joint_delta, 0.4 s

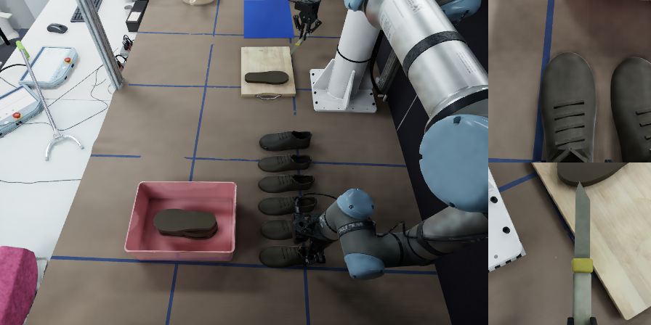R joints 0 -100 130 -61 82 27, 159 -250 98, 12 23 -97, 89 -46 -1, 17. L joints -12 -47 -93 -176 -83 -84, 216 758 52, 26 1 -97, 5 -100 0, 60. Camera 382 1123 1031, 2 -57 -82, -100 -3 -1

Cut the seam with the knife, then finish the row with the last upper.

R500500500500500500483 L461532456509472526523
